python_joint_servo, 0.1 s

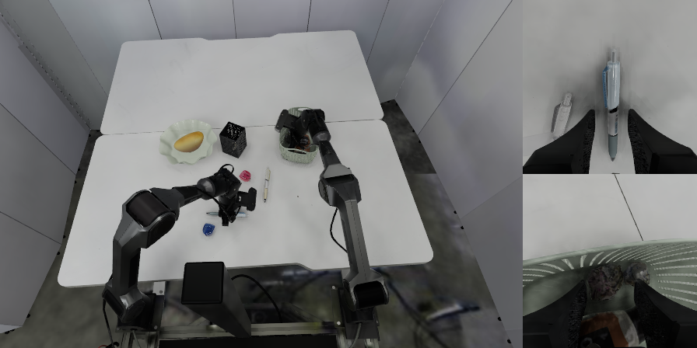R joints 9 158 -150 9 61 -63, 607 -170 42, 40 22 -89, 87 -38 30, 48. L joints -43 120 -77 7 53 48, 295 66 19, 1 9 -100, -100 8 -1, 33. Camera -124 -49 963, 52 0 -86, -2 -100 -1
right.servo_j([0.156, 2.758, -2.613, 0.151, 1.060, -1.094])
right.gripper.move(0.048)
left.servo_j([-0.751, 2.097, -1.350, 0.122, 0.927, 0.840])
left.gripper.move(0.033)

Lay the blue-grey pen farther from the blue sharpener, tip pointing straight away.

left.servo_j([-0.749, 2.099, -1.341, 0.126, 0.924, 0.830])
left.gripper.move(0.000)
